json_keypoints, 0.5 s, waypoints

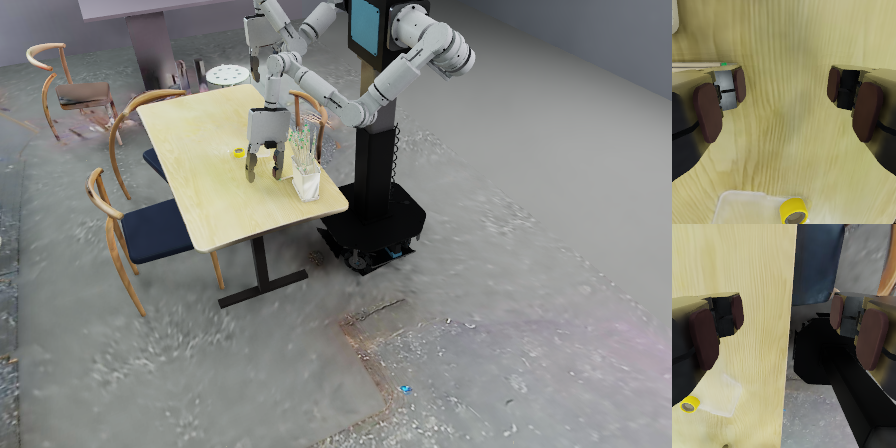R 353 -433 169, -1 0 -100, -100 -2 1, 101. L 596 134 34, 22 9 -97, 97 1 22, 101. Camera 1020 1642 1186, -33 -66 -67, -90 44 0
{"right": {"points": [354.1, -433.3, 288.9, 413.4, -431.7, 168.4, 292.5, -434.0, 169.5]}, "left": {"points": [568.9, 123.8, 150.4, 654.8, 134.8, 47.5, 536.6, 133.6, 20.2]}}

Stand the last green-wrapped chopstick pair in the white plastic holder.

{"right": {"points": [354.0, -433.3, 288.8, 413.3, -431.6, 168.2, 292.3, -434.0, 169.4]}, "left": {"points": [522.8, 112.9, 149.6, 608.1, 123.5, 46.1, 489.6, 121.8, 19.5]}}
